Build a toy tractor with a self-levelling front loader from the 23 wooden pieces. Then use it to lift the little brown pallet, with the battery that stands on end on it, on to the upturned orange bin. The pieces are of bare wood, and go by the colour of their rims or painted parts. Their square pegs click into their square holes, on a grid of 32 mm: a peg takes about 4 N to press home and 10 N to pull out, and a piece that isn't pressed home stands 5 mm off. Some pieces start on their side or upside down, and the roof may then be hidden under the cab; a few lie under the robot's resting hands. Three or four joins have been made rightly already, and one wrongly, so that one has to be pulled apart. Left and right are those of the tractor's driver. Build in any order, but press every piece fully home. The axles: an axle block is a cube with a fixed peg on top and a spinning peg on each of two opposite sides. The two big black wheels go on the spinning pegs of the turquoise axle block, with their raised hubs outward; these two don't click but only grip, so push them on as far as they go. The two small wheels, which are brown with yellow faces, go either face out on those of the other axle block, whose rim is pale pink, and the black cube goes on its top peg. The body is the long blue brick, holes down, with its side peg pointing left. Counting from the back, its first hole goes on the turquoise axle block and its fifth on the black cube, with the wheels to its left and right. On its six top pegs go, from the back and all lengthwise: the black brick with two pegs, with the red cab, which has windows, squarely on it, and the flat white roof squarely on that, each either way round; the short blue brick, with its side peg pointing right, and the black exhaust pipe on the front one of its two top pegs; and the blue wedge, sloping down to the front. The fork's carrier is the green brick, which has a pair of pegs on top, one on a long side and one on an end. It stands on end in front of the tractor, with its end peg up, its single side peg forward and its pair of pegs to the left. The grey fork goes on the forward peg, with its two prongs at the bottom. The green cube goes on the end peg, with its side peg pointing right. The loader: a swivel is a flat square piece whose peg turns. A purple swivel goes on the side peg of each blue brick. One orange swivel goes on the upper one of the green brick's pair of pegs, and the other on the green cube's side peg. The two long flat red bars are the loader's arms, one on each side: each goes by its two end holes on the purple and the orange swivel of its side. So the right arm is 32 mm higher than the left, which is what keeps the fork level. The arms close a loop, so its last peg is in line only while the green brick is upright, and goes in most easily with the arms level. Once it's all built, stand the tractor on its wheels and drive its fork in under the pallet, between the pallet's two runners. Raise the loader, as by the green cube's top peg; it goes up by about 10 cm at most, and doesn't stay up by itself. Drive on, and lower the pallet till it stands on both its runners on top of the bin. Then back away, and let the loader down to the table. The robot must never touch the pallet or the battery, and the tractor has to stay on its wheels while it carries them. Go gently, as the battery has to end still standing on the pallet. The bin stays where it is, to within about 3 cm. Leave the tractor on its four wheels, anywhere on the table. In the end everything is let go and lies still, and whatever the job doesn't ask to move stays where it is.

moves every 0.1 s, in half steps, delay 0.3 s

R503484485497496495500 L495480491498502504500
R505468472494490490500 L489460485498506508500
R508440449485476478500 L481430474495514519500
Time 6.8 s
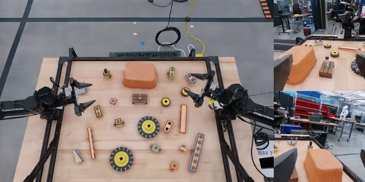C566 R551698351408496540540486591080 L444705344597501526526501403080

R512424436478468469500 L476416465491518528500
R515412420475460459500 L471398457487524535500
R514412419474456455500 L471396457488524539500
R513420430480464461500 L475408464491520533500
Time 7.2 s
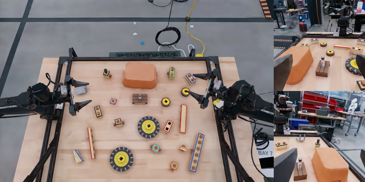C566 R552690343405508529528488595080 L441695340598510519519501402080

R511434439485472469500 L478422469493516525500
R509454458493486479500 L485446478495510516500
R506464469496492489500 L487458482496506509500
R501482486499496494500 L495482491
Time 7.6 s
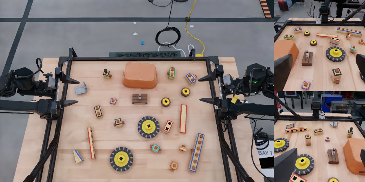C566 R555674327407537500499500600080 L436676332594534503505496400080

R500494496 L499492498
hold
hold
hold
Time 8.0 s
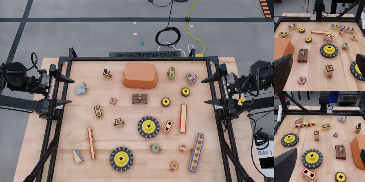C566 R556669322411544494495503600080 L433670330592540499501494400080

hold
hold
L506516519504498507474
L513528539509498511474
L522554571519496526483
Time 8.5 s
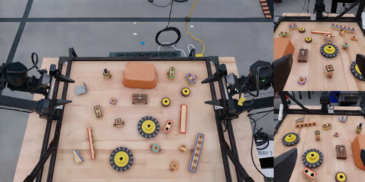C566 R556669322411545494494503600080 L434670330592540499502494400080

L529568587526496538500
L531582604528494553500
L532584609527498560500
L530586614522502568500
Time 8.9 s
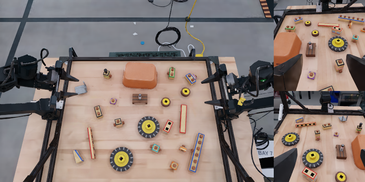C566 R556669322411545494494503600080 L437676339586550505504503400055

L532590613514504573500
L530592610503506570500
L528592606494510566500
L528594602484512557500
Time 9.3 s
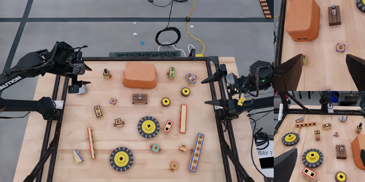C566 R556669322411545494494503600080 L444693361557581516498520402054

L527594597480512550500
L523588577483508535500
L517582559484506525500
L510564529491504512500
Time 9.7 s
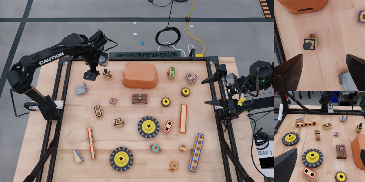C566 R556669322411545494494503600080 L451712381518598507484510402054

L504550511496502505500
L500526500
L500508500
hold
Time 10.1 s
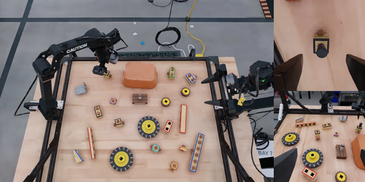C566 R556669322411545494494503600080 L454728391502600497479498402054

hold
hold
hold
L493522504
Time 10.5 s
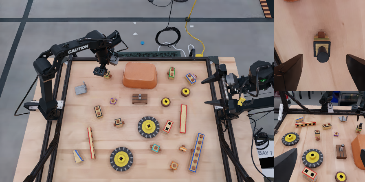C566 R556669322411545494494503600080 L454730391502600497479498402054

L485544506498498501500
L488564507
L494570506
L498558501
L498542501
L501520502
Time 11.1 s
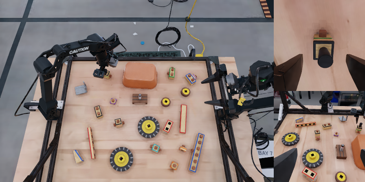C566 R556669322411545494494503600080 L452739392502600497480497402054

L501508502
hold
hold
R487516501498504501474 L500500500500500500460
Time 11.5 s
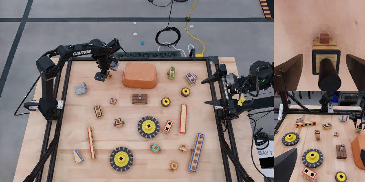C566 R556669322411545494494503600080 L452746392502600497480497402054

R472526500497506502474 L501500502500500500460
R449548499490516506483 L500500500500500500460
R434562501487524510500 L502498499500500500470
R418578501480532514500 L500500500500500500470
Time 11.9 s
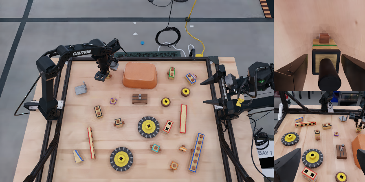C566 R555671322411545495495503600064 L452746392502600497480497402037

R412578504475538517500 L500500500500500500470
R409574506472540523500 L500478500
R410566507467540528500 L499458498
R409564510469534527500 L519434480503488477490
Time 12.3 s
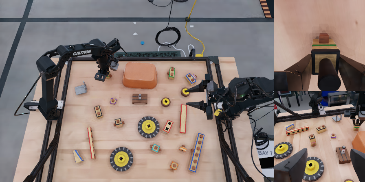C566 R540683323408538506512514598054 L452746392502600497480497402031

R408564513474528524500 L538420458506476458490
R418546517482520517500 L555428439500468438490
R427532518488512511500 L562440431495468430490
R445514517494506506500 L563454428487474425490
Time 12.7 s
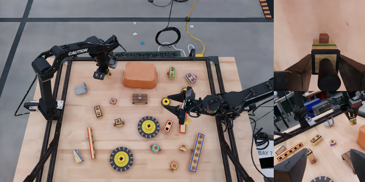C566 R521697325407527524533536587054 L453737390511599498484500401031

R461508513 L561456429483480425490
R480502505 L559460430472490426490
R494502501 L559460430469498425490
R499500498 L559462425462508429490
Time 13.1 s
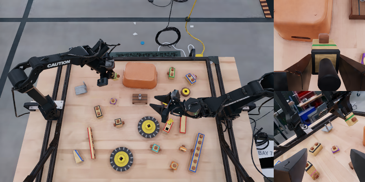C566 R508703330407523530537545581054 L465725377556583501506497400031

L560462423460518433490
L563460416458528441490
L565460412460536445490
L560464420467536459490
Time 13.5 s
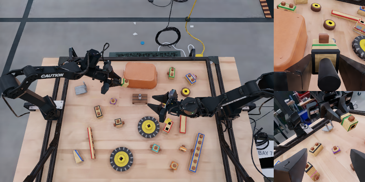C566 R507704330407523530537545581054 L477719363589545488500472404031

L551470428476532470490
L540476445486522483490
L528486461492514491490
L516492484497506495490
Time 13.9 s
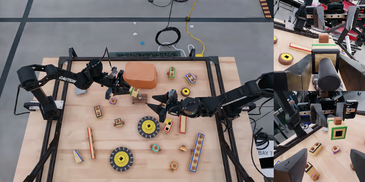C566 R507704330407523529537545581054 L491712347592506461468454417031

L506500494
hold
hold
hold
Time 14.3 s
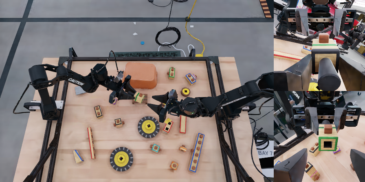C566 R507704330407523529537545581054 L496709340588498453458452423031

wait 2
R481506511501498502500
R462510519499496503500
R447510523
R441510522
R451508519
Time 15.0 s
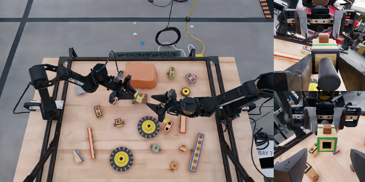C566 R505704331407522529537545581054 L496709340588498453458452423031

R464506513
R481502506
R494500501
hold
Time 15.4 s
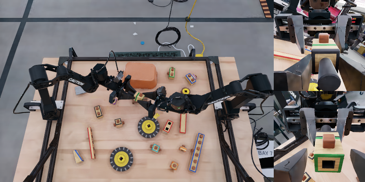C566 R495707335407522528535546582054 L496709340588498453458452423031

hold
hold
R500500500501498502460
R500500500501498502460
R500500500500500500460
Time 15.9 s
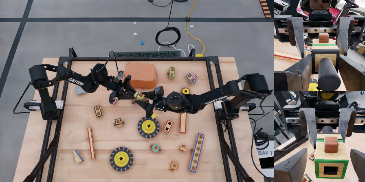C566 R493707335406522528535546582054 L496709340588498453458452423031

R500500500500500500470
R501500502500500500470
R501502502500500500470
hold
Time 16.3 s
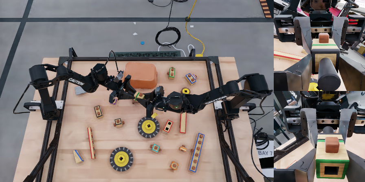C566 R493707335406522527535546582031 L496710340588498453458452423031

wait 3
L499500503
R499502498
R501500497
R501500497 L499500503
R501502497499498498490
R502502496
R504502495
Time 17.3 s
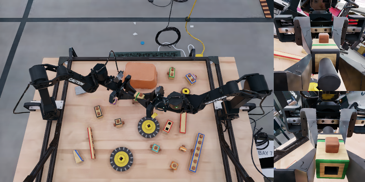C566 R493707335406521527534546582031 L496710340588498453458452423031

R505502497 L498502501
R507504496 L498500504
R509504495 L497500506498498501490
R504502495 L499500503
hold
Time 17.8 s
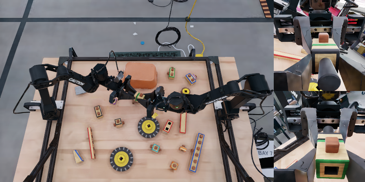C566 R494707335406522527534546582031 L496710340588498453458452423031

hold
hold
R516508512498500492490
R530518529493502488490
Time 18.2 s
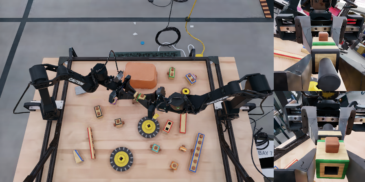C566 R494707335406522527535546582031 L496710340588498453458451424031

R554534547482510471490
R570544559473516456490
R576546561461522447490
R575546559454526443490
R569540553450530448490
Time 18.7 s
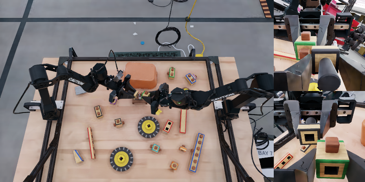C566 R502713341412538528544547577031 L496710341589498454459452423031

R564540549446534450490
R561542546445538455490
R559542543444540458490
R559542543444544463490
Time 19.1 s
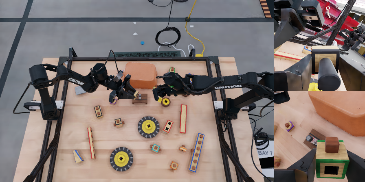C566 R517724354439576524575544550031 L496710341589498454459452423031

R559542543443546464490
R559552543445546467490
R559558543448546470490
R541566532459536477490
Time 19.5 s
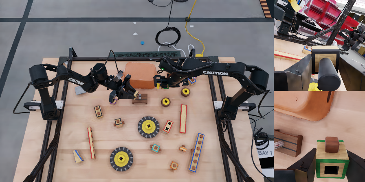C566 R529734363469595503595530509031 L496710341589498454459452423031

R526570522472526484490
R509560508487512493490
R500544504
R498522501
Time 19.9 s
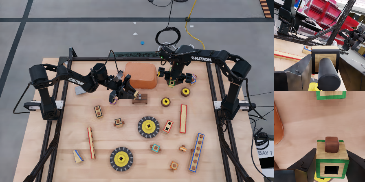C566 R541748371486597478596508475031 L496710341589498454459452423031

R500506500
R500504500
R499506498
R500506500
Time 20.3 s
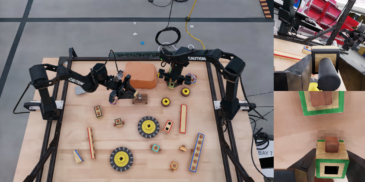C566 R542754371487596475596506471031 L496710341589498454459452423031

R500506500
R500506500
R499504498
R500504500499500498524
R500506500499500498524
R498506501500500500521
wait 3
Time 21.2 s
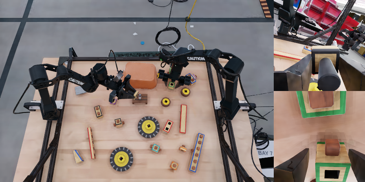C566 R542755371487596475596505471051 L496710341589498454459452423031

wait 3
R503478505
R503456510
R505428493502500499500
R506416469501500497500
R505434419502502492500
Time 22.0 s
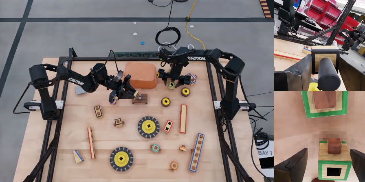C566 R541753372487596475595506471053 L496710341589498454459452423031

R502458382503506489500
R499478360505508488500
R498480363507510487500
R498484363509510488500
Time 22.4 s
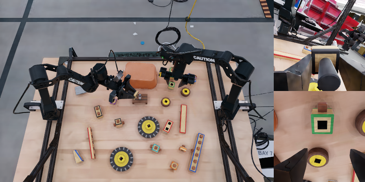C566 R542739362490597476595503470053 L496710341589498454459452423031

R498488363510512490500
R498492359510510494500
R497492361511512496500
R497494361512512498500
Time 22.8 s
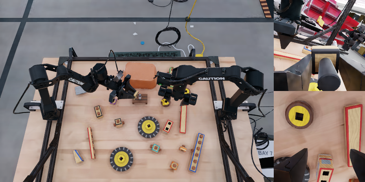C566 R542735334497598483593496465053 L496710341589498454459452423031

R495496361511512499500
R496500360510512501500
R497502361508510502500
R497508364505510504500
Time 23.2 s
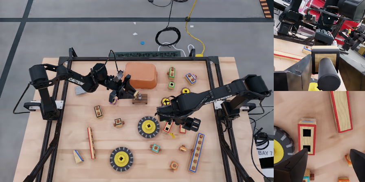C566 R542733307499600492590497457053 L496710341589498454459451423031

R495512365503510505500
R496520387503508505500
R495526406502504503500
R496536449
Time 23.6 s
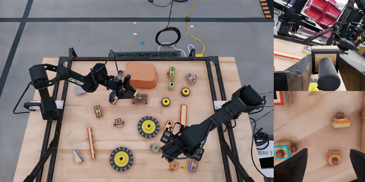C566 R542734280497600497587502451053 L496710341589498454459451423031

R497540479
R499526498
R500510500
hold
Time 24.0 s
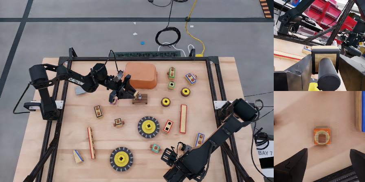C566 R542740264494600499586504448053 L496710341589498454459451423031

hold
R501480502500502500526
R500458500500502500526
R506426506495500503516
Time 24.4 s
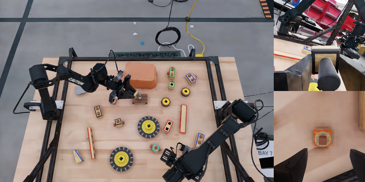C566 R541742264494600499585504448053 L496710341589498454459451423031

R513404511489500504500
R518404515485500506500
R517414518485500506500
R516438516490500503500
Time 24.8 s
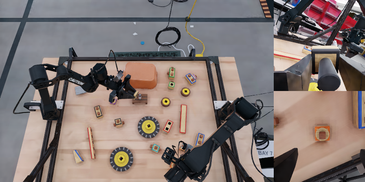C566 R542732265493600497585505448078 L496710341589498454459451423031

R513454511495500503500
R507478505
R501494502
hold
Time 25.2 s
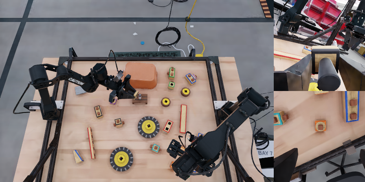C566 R545717268490599489585503447078 L496710341589498454459451423031

hold
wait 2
R498522501497498502475
R496542505495498503475
R490576506491498508484
